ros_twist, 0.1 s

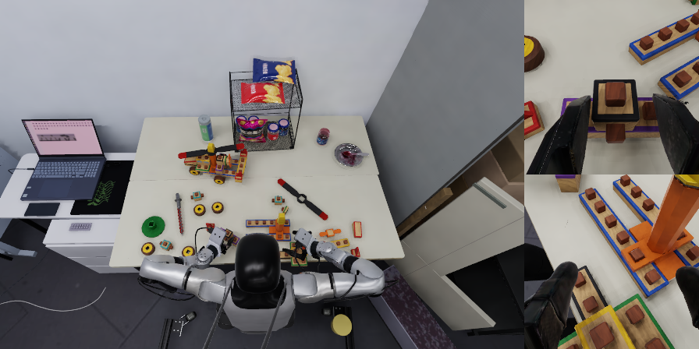R 204 -127 88, 40 71 -57, 87 -49 0, 70. L 240 127 64, 74 -44 -50, -51 -86 1, 45. Camera -157 8 1169, 53 -2 -85, -1 -100 2

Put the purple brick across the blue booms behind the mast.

right_twist: {linear: {x: 0.000, y: 0.000, z: 0.000}, angular: {x: 0.00, y: 0.00, z: 0.00}}
right_gripper: {position: 0.070}
left_twist: {linear: {x: 0.010, y: -0.005, z: -0.008}, angular: {x: 0.00, y: 0.00, z: 0.00}}
left_gripper: {position: 0.046}
